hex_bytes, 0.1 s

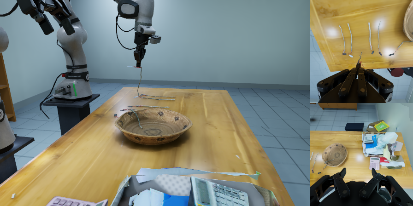R -218 4 539, 43 90 -9, -16 -2 -99, 89. L -91 172 1223, -15 99 9, -29 4 -96, 4. Camera 391, 0 31 95, 100 0 0

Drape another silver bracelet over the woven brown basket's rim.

8008008008008008000007FB801813800800800FF1
